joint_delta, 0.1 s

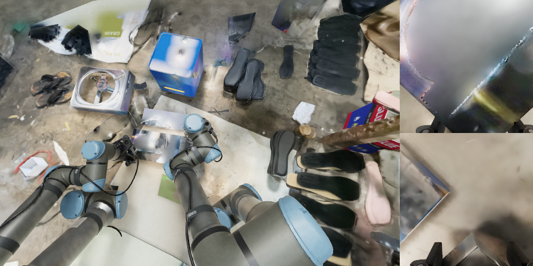R joints -51 -89 -137 -43 97 87, 350 -158 50, -6 6 -100, -75 -66 0, 73. L joints -86 -67 -155 -45 87 53, 247 175 44, 6 -7 -100, -75 -66 0, 68. Camera 190 -261 980, 22 8 -97, 11 -99 -5

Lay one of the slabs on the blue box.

R500503504497503499470 L497502506495496498476
